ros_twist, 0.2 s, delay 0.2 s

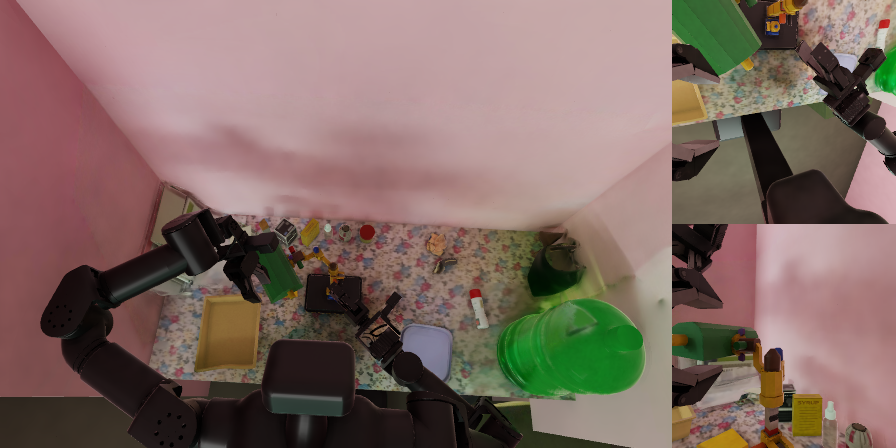R 353 -24 256, 68 73 -1, 1 -3 -100, 59. L 308 166 377, -47 -42 -77, -88 17 45, 59. Camera 65 -43 1399, 40 2 -92, 6 -100 1

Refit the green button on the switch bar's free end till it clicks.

right_twist: {linear: {x: -0.022, y: -0.037, z: 0.010}, angular: {x: -0.02, y: 0.02, z: 0.17}}
right_gripper: {position: 0.060}
left_twist: {linear: {x: 0.002, y: 0.000, z: 0.001}, angular: {x: 0.00, y: 0.00, z: 0.00}}
left_gripper: {position: 0.060}
